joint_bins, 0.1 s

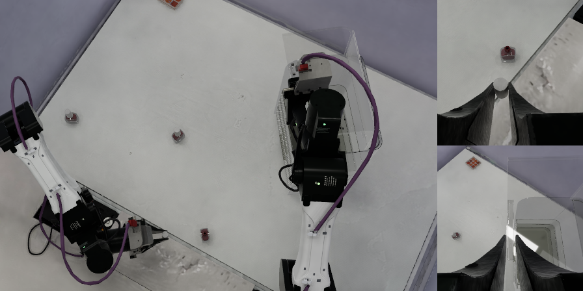R joints 27 101 143 -63 -10 -5, 371 -91 468, 75 56 -36, 60 -80 3, 10. L joints -118 52 18 -2 -64 -30, 31 52 114, 63 -73 -27, -77 -64 -6, 15. Camera -108 -178 1449, 29 16 -94, 48 -88 0

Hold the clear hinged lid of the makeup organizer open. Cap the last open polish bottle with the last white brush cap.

128 128 128 128 128 128 12 127 128 128 128 128 128 0
